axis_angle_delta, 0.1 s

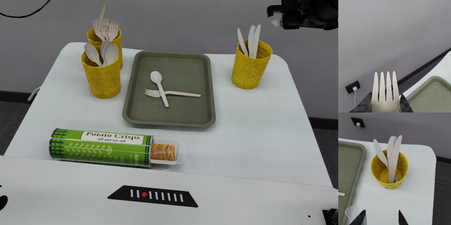R 345 -246 241, 69 12 -72, 17 -99 0, 30. L 488 160 255, 72 -63 -29, -64 -76 5, 25. Camera -166 -13 507, 68 0 -73, 4 -100 3

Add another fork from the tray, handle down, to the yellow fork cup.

right rotation: 0.44 0.83 -0.34 0.1; gripper: 3.1
left position: 0.1 0.6 -2.8; rotation: 0.13 -0.79 -0.60 4.3; gripper: 0.0
